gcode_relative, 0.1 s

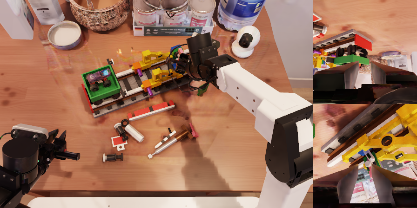R 478 -109 102, 58 17 -80, 14 95 30, 20. L 229 240 130, 80 -13 -58, 17 99 0, 20. Camera 3 -4 784, 45 -2 -90, 2 -100 3

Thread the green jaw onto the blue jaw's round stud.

T1 G91 G1 X8.0 Y6.7 Z-0.1 A-1.7 B1.6 C-3.2 S19.5
T2 G91 G1 X0.0 Y0.0 Z0.0 A0.0 B0.0 C0.0 S20.0
